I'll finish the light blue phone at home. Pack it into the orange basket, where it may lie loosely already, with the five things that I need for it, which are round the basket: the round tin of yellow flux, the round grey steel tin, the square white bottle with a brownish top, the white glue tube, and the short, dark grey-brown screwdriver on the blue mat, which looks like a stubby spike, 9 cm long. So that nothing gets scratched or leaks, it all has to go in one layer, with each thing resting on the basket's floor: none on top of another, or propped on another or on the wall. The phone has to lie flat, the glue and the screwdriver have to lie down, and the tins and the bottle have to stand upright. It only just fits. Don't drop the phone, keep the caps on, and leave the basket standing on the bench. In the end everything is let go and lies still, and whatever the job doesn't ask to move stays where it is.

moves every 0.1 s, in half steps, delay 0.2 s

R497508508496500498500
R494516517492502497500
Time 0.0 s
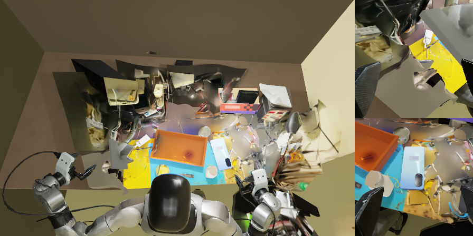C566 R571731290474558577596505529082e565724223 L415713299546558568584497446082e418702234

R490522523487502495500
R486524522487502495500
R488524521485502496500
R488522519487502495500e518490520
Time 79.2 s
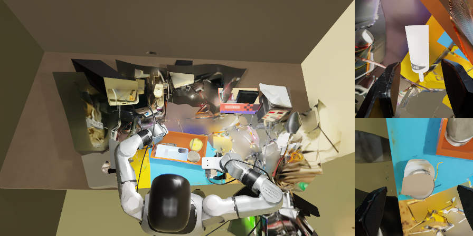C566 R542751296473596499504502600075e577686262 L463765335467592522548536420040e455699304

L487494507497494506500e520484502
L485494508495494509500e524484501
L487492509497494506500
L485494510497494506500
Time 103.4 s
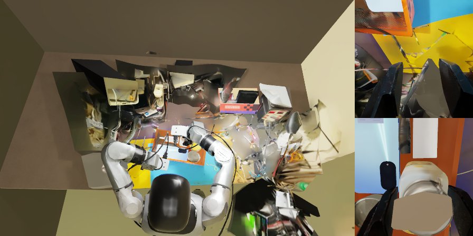C566 R511765335473596502513502599051e545704298 L466756308482594529474524406035e449680298

R500474498
R498468498498500500525
R496468500498500502525
R513466491498504502514
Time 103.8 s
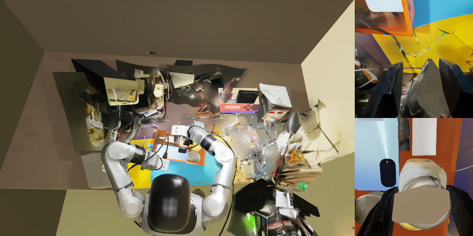C566 R512763335475597502513501599056e546703298 L466756308482594529474524406035e449680298

R532462481498506502500
R536466478498508502500
R522474480
R512480483500502504500
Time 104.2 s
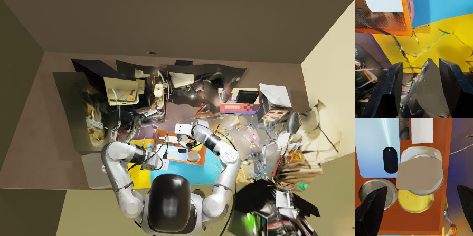C566 R517758334476597503517502599075e550700297 L466756308482594529474524406035e449680298

R519480486
R521480486500504504500
R521482486498504504500
R517484486498504504500
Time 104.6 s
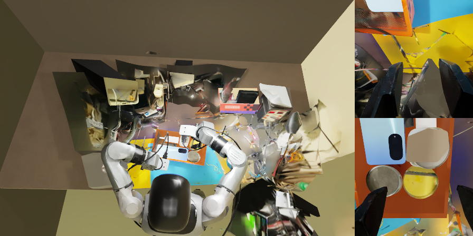C566 R521754331476597503519501598075e555697294 L466756308482594529474524406035e449680298

R517486486498504504500
R519486486498504504500
R523484486498506502500
R520484484
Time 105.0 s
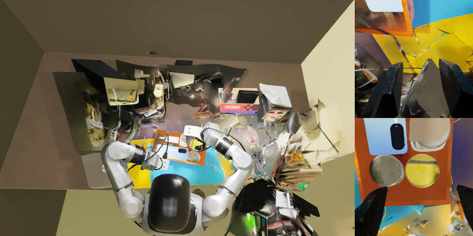C566 R525752329476597504521501598075e559696292 L466756308482594529474524406035e449680298

R518484482498504504500e522500482
R520482484e524502479
R521480488500504502500
R521480494
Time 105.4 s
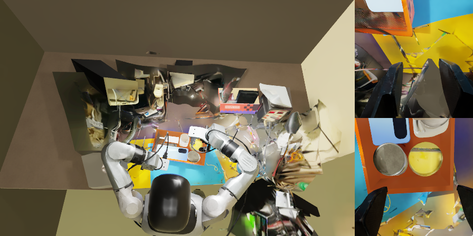C566 R531750326475597504524502597075e563694288 L466756308482594529474524406035e449680298

R521484490500504502500
R525482491
R523482488502504502500
R523484488
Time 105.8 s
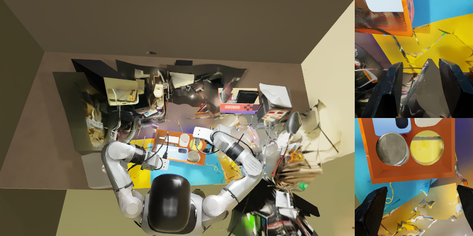C566 R535748325475597505527502596075e566693285 L466756308482594529474524406035e449680298

R521484486500504504500
R523486486
R521484486498504504500
R519486486
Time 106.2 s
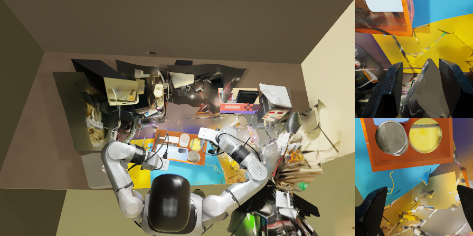C566 R540745323476597507530501596075e569692281 L466756308482594529474524406035e449680298

R509490491
R509490491500502502500
R511490491
R515488488
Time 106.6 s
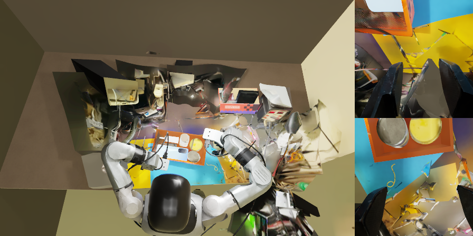C566 R544743321476597507532501595075e572690277 L466756308482594529474524406035e449680298

R513490491498502504500
R511490493
R511492493498502504500
R511492493
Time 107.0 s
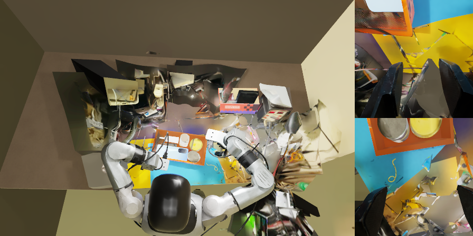C566 R547741319476597507533501594075e573689275 L466756308482594529474524406035e449680298

R512492495500504502500
R510492495
R508494495
R506494495
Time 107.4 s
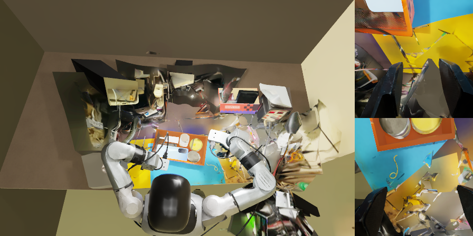C566 R549740318476597507534502594075e574688273 L466756308482594529474524406035e449680298

R506494495500502502500
R508494495
R510494495
R508494495
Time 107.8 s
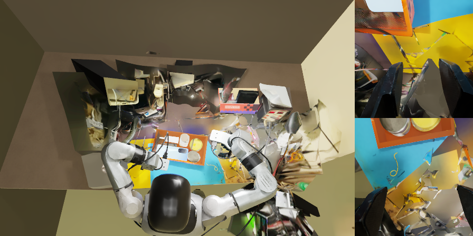C566 R551740317475597508535501594075e574688271 L466756308482594529474524406035e449680298

R508494495
R510494497500502502500
R512494497
R510494497
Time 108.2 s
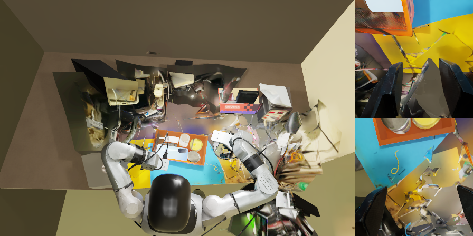C566 R552739317475597507535502594075e575687270 L466756308482594529474524406035e449680298

R506496499
hold
hold
hold
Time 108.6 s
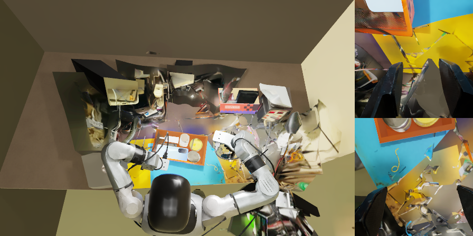C566 R553738316475596507535502594075e575687269 L466756308482594529474524406035e449680298

hold
hold
hold
hold
hold
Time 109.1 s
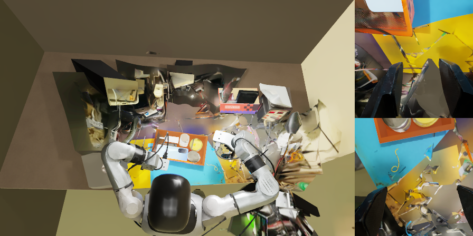C566 R553738316474596508536502593075e575687269 L466756308482594529474524406035e449680298

hold
hold
hold
hold
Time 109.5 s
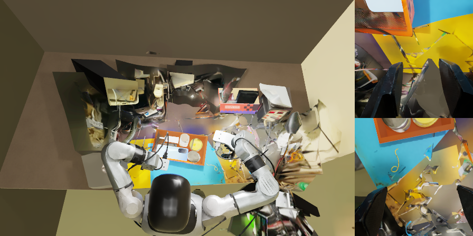C566 R553738316474596508536502593075e575687269 L466756308482594529474524406035e449680298

hold
hold
hold
hold
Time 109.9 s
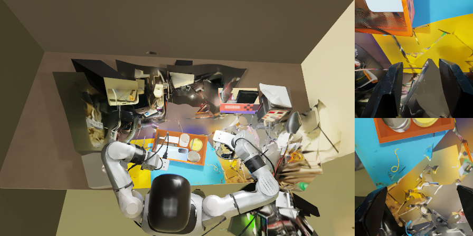C566 R553738316474596508536502593075e575687269 L466756308482594529474524406035e449680298

done
